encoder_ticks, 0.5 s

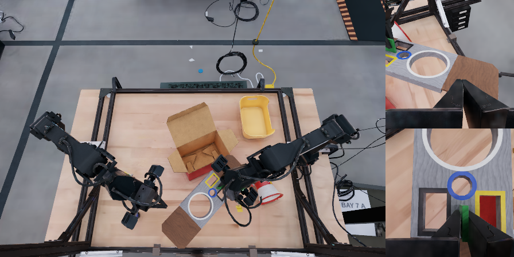R joints 25 93 87 -54 7 -27, -153 -88 220, -10 51 -86, 66 68 33, 5. L joints -35 86 89 -43 -8 -7, -227 97 315, -32 -70 -63, -91 42 0, 0. Camera -299 -2 1032, 41 2 -91, 0 -100 -2
2335,3101,3033,1437,2132,1746,5,1649,3030,3063,1561,1955,1968,0

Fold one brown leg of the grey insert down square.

2292,3084,3079,1399,2100,1617,0,1622,3105,3151,1551,1975,1985,0
